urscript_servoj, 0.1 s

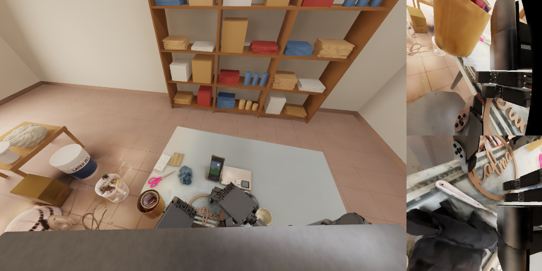R joints 124 -79 -49 50 -75 -76 -17, 221 -87 20, -8 17 -98, -99 6 10, 90, tips -105 -32 155, -156 -123 150, -137 -147 145, -51 -80 43, -34 -101 43. L joints -88 -103 8 32 107 -76 75, 207 118 6, 32 32 -89, 93 8 36, 13, tips -108 64 135, -105 82 126, -75 91 130, -47 84 41, -28 103 41. Torso joints 28. Base. Camera 35 -1 807, 68 0 -74, -2 -100 -1
servoj([2.1618, -1.3871, -0.8516, 0.8685, -1.3066, -1.3182, -0.2977]) # right
rq_move(113) # right
set_thumb([-0.105, -0.032, 0.155]) # right
set_index([-0.156, -0.123, 0.150]) # right
set_middle([-0.137, -0.147, 0.145]) # right
set_ring([-0.051, -0.080, 0.043]) # right
set_little([-0.034, -0.101, 0.043]) # right
servoj([-1.5319, -1.7959, 0.1469, 0.5576, 1.8759, -1.3214, 1.3086]) # left
rq_move(236) # left
set_thumb([-0.108, 0.064, 0.135]) # left
set_index([-0.105, 0.082, 0.126]) # left
set_middle([-0.075, 0.091, 0.130]) # left
set_ring([-0.047, 0.084, 0.041]) # left
set_little([-0.028, 0.103, 0.041]) # left
set_torso([0.028])
set_base([0.000, 0.000, 0.0000])

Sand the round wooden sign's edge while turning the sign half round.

servoj([2.1695, -1.3734, -0.8437, 0.9163, -1.3066, -1.3115, -0.3371]) # right
rq_move(115) # right
set_thumb([-0.105, -0.031, 0.155]) # right
set_index([-0.156, -0.123, 0.151]) # right
set_middle([-0.136, -0.146, 0.145]) # right
set_ring([-0.051, -0.080, 0.042]) # right
servoj([-1.5315, -1.7956, 0.1457, 0.5577, 1.8773, -1.3211, 1.3086]) # left
rq_move(240) # left
set_thumb([-0.109, 0.064, 0.135]) # left
set_ring([-0.047, 0.084, 0.040]) # left
set_little([-0.029, 0.104, 0.040]) # left
